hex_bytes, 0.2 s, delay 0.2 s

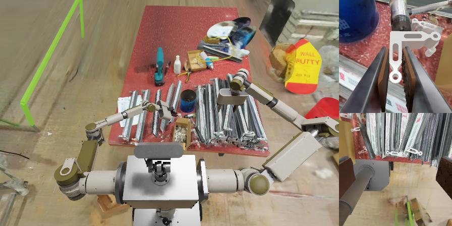R 333 907 609, 0 100 1, 100 0 -1, 84. L 39 1204 765, 69 71 16, 23 -1 -97, 12. Camera 1279, -1 84 54, 100 1 0

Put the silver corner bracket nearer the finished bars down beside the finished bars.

80080080080080080000078D8237339137FE71AFFF
